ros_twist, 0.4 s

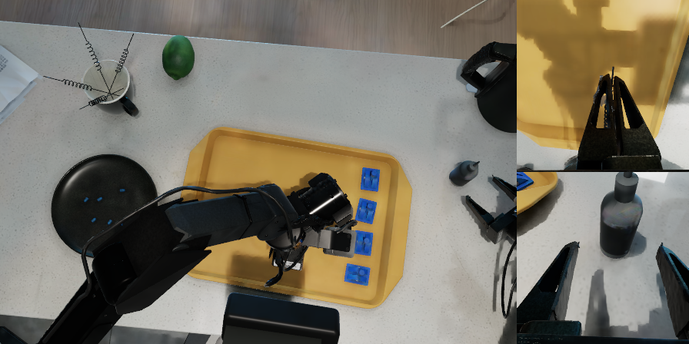R 460 -344 60, 66 65 -38, 70 -72 0, 59. L 307 -13 128, 12 -15 -98, -99 -1 -12, 2. Camera 144 24 1118, 26 4 -96, 17 -99 0

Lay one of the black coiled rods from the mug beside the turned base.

right_twist: {linear: {x: 0.000, y: 0.000, z: 0.000}, angular: {x: 0.00, y: 0.00, z: 0.00}}
right_gripper: {position: 0.060}
left_twist: {linear: {x: -0.067, y: -0.112, z: -0.153}, angular: {x: 0.13, y: 0.09, z: 0.00}}
left_gripper: {position: 0.000}
